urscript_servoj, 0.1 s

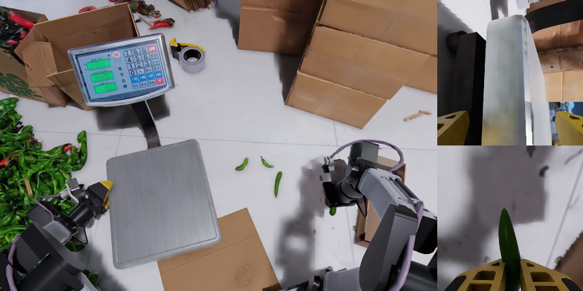R joints -36 94 48 -40 0 -26, 219 -342 105, 7 -4 -100, -17 -98 2, 9. L joints 34 141 77 -2 76 -12, 448 295 82, 62 -75 -23, -2 -31 95, 68. Camera 97 23 896, 44 -11 -89, -28 -96 -2
servoj([-0.6297, 1.6327, 0.8304, -0.6945, -0.0055, -0.4515]) # right
rq_move(231) # right
servoj([0.5959, 2.4606, 1.3408, -0.0358, 1.3264, -0.2112]) # left
rq_move(70) # left

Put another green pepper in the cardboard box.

servoj([-0.7638, 1.6470, 0.8333, -0.6947, -0.0229, -0.5439]) # right
rq_move(238) # right
rq_move(71) # left
